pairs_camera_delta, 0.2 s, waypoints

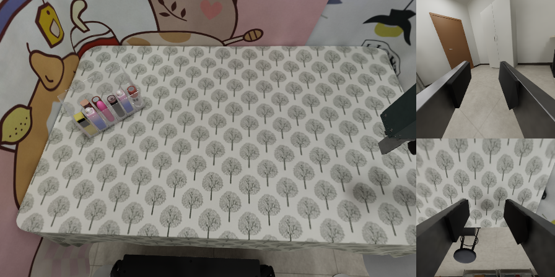R 354 14 408, 5 46 89, 100 1 -6, 45. L -512 532 386, -79 49 -37, -61 -57 55, 35. Camera 527, -2 -47 -88

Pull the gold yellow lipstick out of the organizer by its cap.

R: position x=+1 y=+2 z=+0 rotation rx=+0.0 ry=+0.0 rz=+0.1 grip=+1 | L: position x=+108 y=-67 z=+9 rotation rx=+20.0 ry=+8.9 rz=-4.1 grip=+1
